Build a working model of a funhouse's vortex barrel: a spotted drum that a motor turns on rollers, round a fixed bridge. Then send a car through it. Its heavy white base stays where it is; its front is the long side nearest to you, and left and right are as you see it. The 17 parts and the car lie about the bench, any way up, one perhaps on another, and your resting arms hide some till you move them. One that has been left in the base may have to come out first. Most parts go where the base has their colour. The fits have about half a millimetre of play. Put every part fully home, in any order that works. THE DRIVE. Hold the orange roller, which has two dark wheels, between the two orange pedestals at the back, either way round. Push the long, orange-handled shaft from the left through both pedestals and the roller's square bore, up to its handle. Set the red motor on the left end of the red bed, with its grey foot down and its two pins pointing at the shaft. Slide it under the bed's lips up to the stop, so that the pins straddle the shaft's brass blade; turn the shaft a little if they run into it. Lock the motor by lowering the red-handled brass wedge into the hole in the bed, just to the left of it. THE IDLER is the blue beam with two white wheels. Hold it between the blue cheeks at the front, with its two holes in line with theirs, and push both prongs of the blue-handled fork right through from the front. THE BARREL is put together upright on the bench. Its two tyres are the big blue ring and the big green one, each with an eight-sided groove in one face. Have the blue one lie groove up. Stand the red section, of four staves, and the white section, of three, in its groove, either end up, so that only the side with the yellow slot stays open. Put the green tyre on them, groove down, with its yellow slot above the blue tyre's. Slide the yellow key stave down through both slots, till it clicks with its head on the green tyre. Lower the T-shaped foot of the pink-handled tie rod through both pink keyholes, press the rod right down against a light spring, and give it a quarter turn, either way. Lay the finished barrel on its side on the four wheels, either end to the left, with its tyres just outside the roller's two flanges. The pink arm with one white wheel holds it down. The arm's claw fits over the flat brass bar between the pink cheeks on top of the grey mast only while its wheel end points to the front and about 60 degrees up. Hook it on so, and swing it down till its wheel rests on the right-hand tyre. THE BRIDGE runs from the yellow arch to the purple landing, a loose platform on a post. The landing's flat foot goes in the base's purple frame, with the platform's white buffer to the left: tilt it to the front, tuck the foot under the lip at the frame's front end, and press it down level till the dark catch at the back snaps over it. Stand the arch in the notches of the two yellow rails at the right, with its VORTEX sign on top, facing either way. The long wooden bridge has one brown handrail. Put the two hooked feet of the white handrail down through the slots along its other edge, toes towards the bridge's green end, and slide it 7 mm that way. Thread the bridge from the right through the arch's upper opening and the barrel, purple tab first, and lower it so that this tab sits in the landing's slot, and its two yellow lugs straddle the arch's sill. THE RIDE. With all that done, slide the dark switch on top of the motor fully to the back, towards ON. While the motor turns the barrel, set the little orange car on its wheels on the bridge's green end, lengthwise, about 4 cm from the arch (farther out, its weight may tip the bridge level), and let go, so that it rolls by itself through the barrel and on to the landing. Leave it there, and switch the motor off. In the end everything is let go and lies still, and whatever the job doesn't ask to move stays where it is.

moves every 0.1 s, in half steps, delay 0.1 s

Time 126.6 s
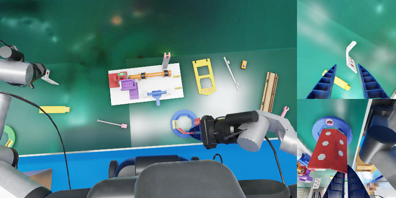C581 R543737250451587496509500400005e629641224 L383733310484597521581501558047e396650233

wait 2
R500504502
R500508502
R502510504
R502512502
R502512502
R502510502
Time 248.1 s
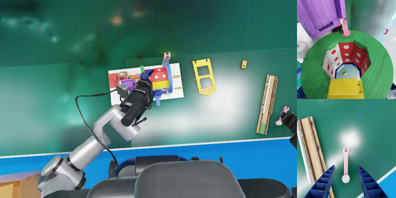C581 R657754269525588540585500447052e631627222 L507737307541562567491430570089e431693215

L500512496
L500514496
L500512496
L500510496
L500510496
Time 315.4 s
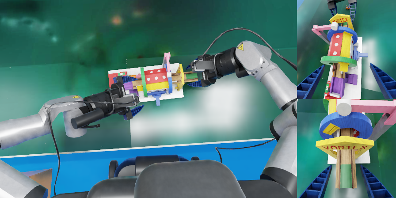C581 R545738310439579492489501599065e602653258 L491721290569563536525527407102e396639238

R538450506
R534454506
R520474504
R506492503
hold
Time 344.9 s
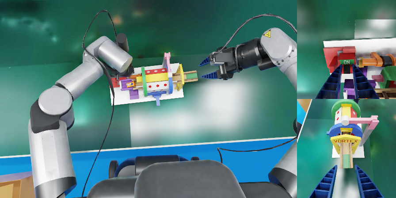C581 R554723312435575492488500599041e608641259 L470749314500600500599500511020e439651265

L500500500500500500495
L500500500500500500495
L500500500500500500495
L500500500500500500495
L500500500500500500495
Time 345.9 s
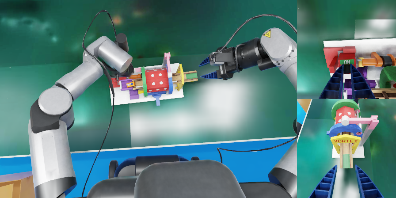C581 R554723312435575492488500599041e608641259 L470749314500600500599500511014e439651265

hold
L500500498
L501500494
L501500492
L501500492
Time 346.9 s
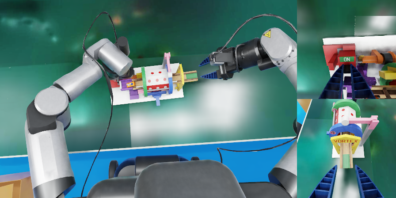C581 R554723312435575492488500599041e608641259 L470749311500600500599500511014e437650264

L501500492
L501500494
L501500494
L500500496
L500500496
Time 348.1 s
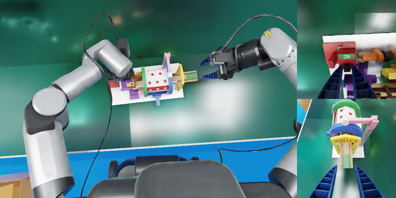C581 R554723312435575492488500599041e608641259 L470749310500600500599500511025e436650264

hold
L502500504
L501500510
L501500508
hold
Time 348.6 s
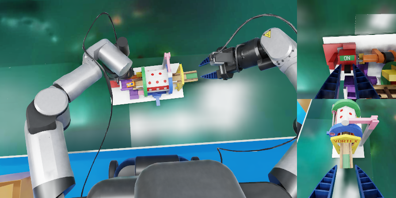C581 R554723312435575492488500599041e608640258 L470750311499600500599501511024e437650264

hold
hold
R481480494503500494500 L500484500
R463460486503498488500 L500468500
R434448479504494484500 L489448509502500496500
R418448475504494482500 L480436516503500494500
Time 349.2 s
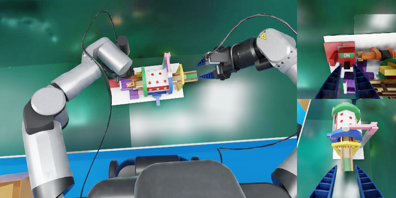C581 R548717310441580493489501599041e608634259 L470744311501600500599499511024e434647264

R394458475504490480500 L459426528503498488500
R384470478504490478500 L446422537502498480500
R364486476504490480500 L427424545502498478500
R362498477504490480500e401502558 L423428548504498476500
R364506478504490478500e384512554 L434444539504496478500e471500485
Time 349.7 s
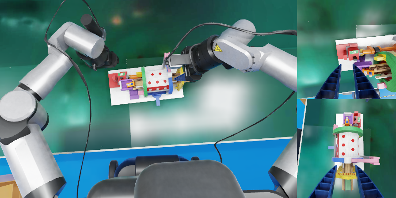C581 R520711306459591494485500599041e594626268 L456725320518598501598482509024e423640262

R361504479504490480500 L445458530502494482500e487506493
R373514487504490482500 L474480515501496490500
R386526490502492482500 L491494505
R414542493502496484500
R432550497501496488500
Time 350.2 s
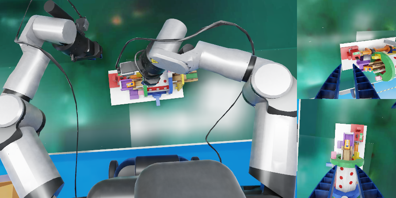C581 R490716303474596495480500598041e564630276 L450719324525597503596474511024e420640260

R462558498501498492500
R474558497
R488552495
R495544493
R497526494
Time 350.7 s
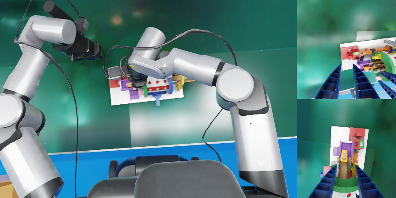C581 R485728304477597495480500598041e552636275 L449719324525597503596474511024e420640260

R497512494
R495504493
R497504494
R497504494
R495504493
R495504493
R497504494
R497504494
R497504494
R497504494
R497504494
R497504494
R496502496
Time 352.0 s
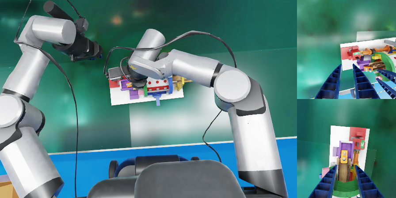C581 R484729304477597495480500598041e551637275 L449719324525597503596474511024e420640260

hold
hold
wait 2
R498514496500502496495
R497528494503506494495
R493538491502506496494
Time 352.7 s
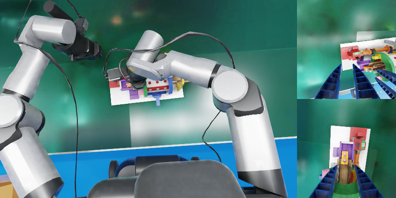C581 R484732303479598496482500598037e549639274 L449719324525597503596474511024e420640260

R493540491
R494534495
R496528498
R498520500
R498514498
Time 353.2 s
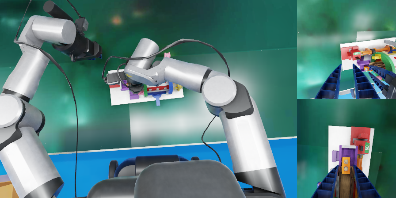C581 R482739302480598497483500598034e546642273 L449719324525597503596474511024e420640260

R500506500
hold
R500502502500502500466
R500502502500502500466
R500500500500500500481
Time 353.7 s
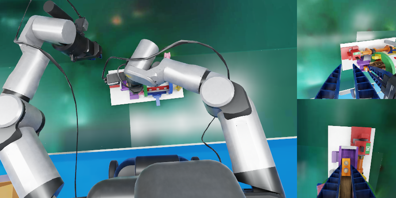C581 R482740302480598497483500599019e545643272 L449719324525597503596474511024e420640260

R500500500500500500482
R500500500500500500482
hold
R500502500
R500502500
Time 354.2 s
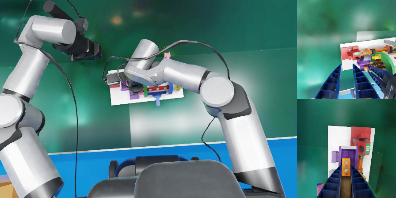C581 R482740302480598497483500599019e546642272 L449719324525597503596474511024e420640260

R502500500
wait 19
R498490500
R498478500
R494454499
R490436499
R488416501
R490404501502500504490
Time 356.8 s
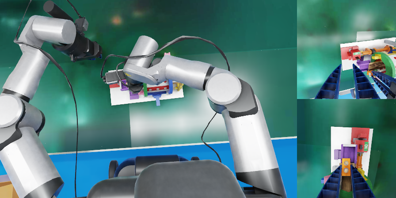C581 R482732301481598496484501599019e549638274 L449719324525597503596474511024e420640260

R506400503501500508490
R524404503499498510490
R558424506499500512490
R580440508501500514490
R605464511498502516490e638502486
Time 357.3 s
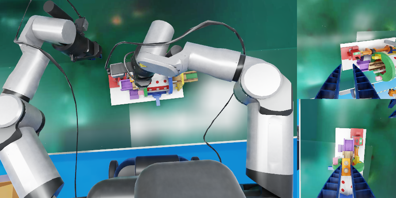C581 R493709302472596496484500599019e568626275 L449719324525597503596474511024e420640260

R613480512498502520490e640518472
R623492515496504520490
R623496517496504520490
R619502518498504518490 L513506493499500506500
R617508520498506518490 L526512485499500510500
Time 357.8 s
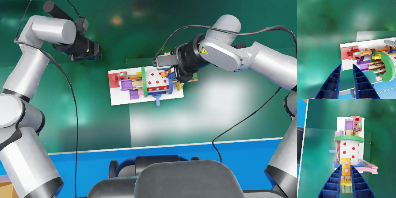C581 R524707306457590493485500599019e598629267 L450720324524597503596476512024e420640260

R602522521498506516490 L543520474499504514500
R594536522499506514490e540538464 L549524471498502516500
R563552515497504512490e518548478 L560528466496504518500
R543562513497504508490 L564530463496504522500
R514564505497502506490 L558532466498504520500
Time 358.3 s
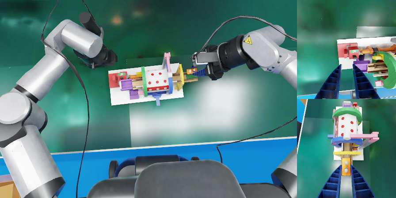C581 R546717310447585493487500599019e609636259 L462726316508600501599492513024e424641262

R498562504 L549536471498504516500e537526512
R488552501 L530536479499502510500e530530505
R488546499 L526536483497502506500
R488532499 L511532493
R490524499 L506528497
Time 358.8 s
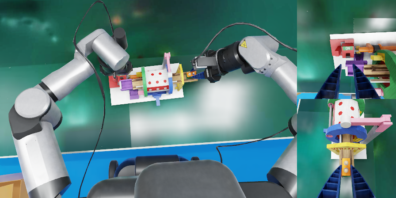C581 R546730310446584493488501599019e606643259 L471735311500600500599500511024e431645264

R492510501 L498516498
R492504499 L500506498
R492500501
R492500501
R492498501
R490498501
R490498501
R490498501
R492498501
R492498501
R492498501
R492498501
R494498501
R494498501
R494498501
R494498501
R494498501
R494500501
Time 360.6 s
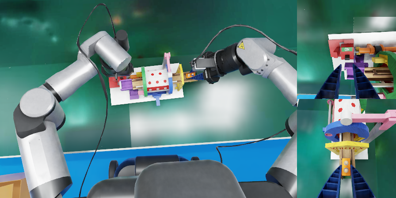C581 R546732310446584493488501599019e606645259 L470737311499600500599501511024e432647264

R496500502
hold
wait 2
L500516500
R500500502 L500532500
R500504504 L498542498
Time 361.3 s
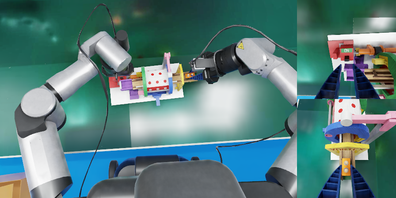C581 R545732310446584493488501599019e605645259 L470740312499600500599501511024e434648264

R500506504502498500490 L498544498
R498504502 L498538498
R500504502 L498532498
R500506502 L498522498
R500506500 L498516498
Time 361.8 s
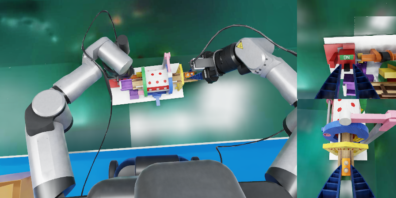C581 R545733311446584493487499599019e604646260 L470748312499600500599501511024e437653263

L500508500
hold
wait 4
R500504498
R500506498
R502506498
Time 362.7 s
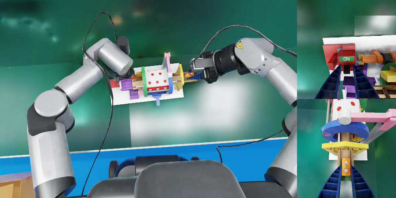C581 R545734311446584493487500599019e604646260 L470749312499600500599501511024e437654263

R502506498
R500506498
R500504498
hold
hold
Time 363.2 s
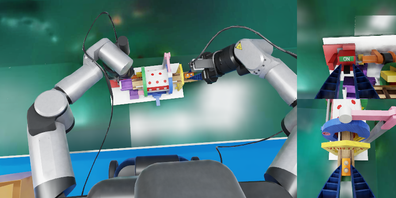C581 R545735310446584493487499599019e604647260 L470749312499600500599501511024e437654263

hold
L500500500500500498495
L500500500500500498495
L498500500500500500495
L500498500500500500495
L500498500500500500495
L500498500500500500495
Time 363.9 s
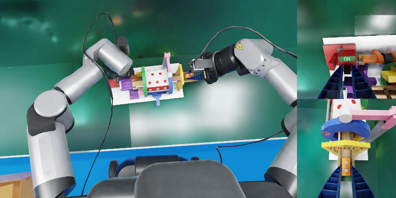C581 R545735310446584493487500599019e604647260 L470750311500600500599500511015e437654263

L500498502500500500495
L500498502500500500495
L500498500500498500495
L500498500500498500495
L500498500500500500508
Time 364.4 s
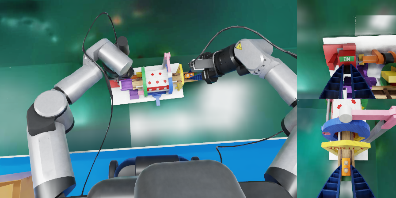C581 R545735310446584493487500599019e604647259 L470750311499600500599501512014e437654263

hold
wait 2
L500498502
L499498506
L499500508
L501500510
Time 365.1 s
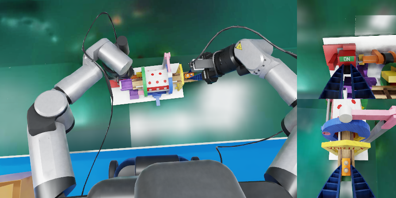C581 R545735310446584493487500599019e604647259 L470750312499600499599501511014e437654263

L499498510
L499498510
L501498510
L501500512
L501500510
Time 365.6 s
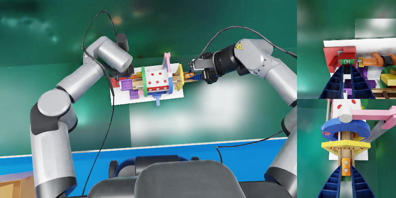C581 R545735310446584493487500599019e604647259 L470750314499600500599501511014e439654264

L501498508
L499498506
L499498506
L502498504
L502500504
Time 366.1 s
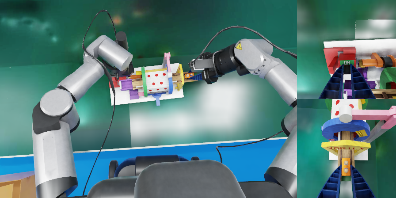C581 R545735310446584493487500599019e604647259 L470750314499600499599501511014e441654264

L499500506
L499498506
L499498506
L502500504
L502498504
